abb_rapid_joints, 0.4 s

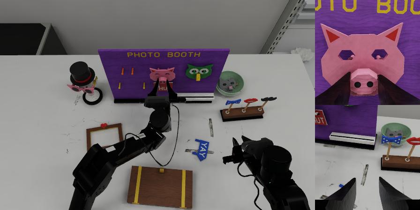R joints 10 47 52 -38 -3 -1, 268 -263 206, 85 16 -50, 19 -98 0, 29. L joints -45 121 82 57 -44 11, 496 -7 218, 98 0 19, -1 -100 4, 31. Camera 5 0 908, 49 1 -87, 1 -100 -1
T_ROB_R: MoveAbsJ [9.8,46.7,52.4,-38.3,-2.6,-1.1], vmax, fine, tool0;
T_ROB_R: g_MoveTo 28.6;
T_ROB_L: MoveAbsJ [-44.8,121.0,81.9,57.4,-44.3,10.6], vmax, fine, tool0;
T_ROB_L: g_MoveTo 31.3;

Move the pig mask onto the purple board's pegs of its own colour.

T_ROB_R: g_MoveTo 29.7;
T_ROB_L: MoveAbsJ [-44.8,119.6,78.8,56.4,-43.3,10.8], vmax, fine, tool0;
T_ROB_L: g_MoveTo 0.0;
